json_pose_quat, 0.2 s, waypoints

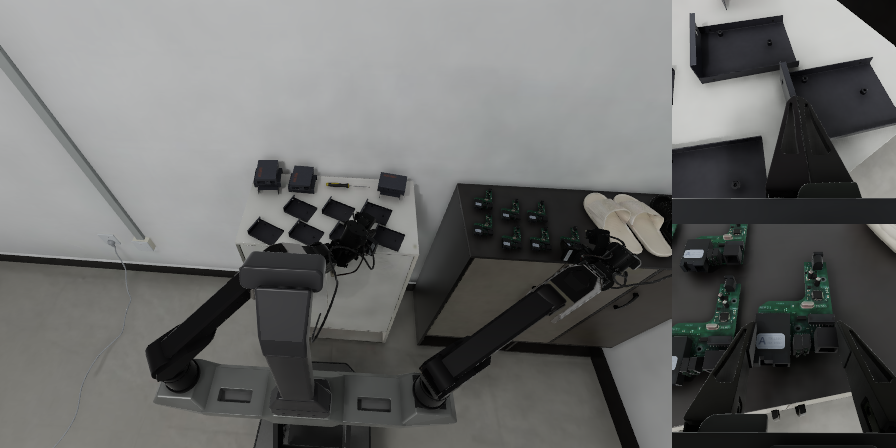R 415 -795 37, 89 -17 -42, -20 -98 -2, 58. L 429 -176 35, 75 -52 -41, -56 -83 0, 0. Camera -218 -93 934, 60 3 -80, 6 -100 0
{"right": {"position": [0.415, -0.795, 0.037], "rotation": [0.045, 0.839, -0.088, 0.536], "gripper": 0.058}, "left": {"position": [0.429, -0.176, 0.035], "rotation": [0.163, 0.801, -0.247, 0.520], "gripper": 0.000}}

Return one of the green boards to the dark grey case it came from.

{"right": {"position": [0.412, -0.724, 0.069], "rotation": [0.003, 0.839, -0.011, 0.543], "gripper": 0.044}, "left": {"position": [0.428, -0.175, 0.030], "rotation": [0.161, 0.804, -0.247, 0.516]}}
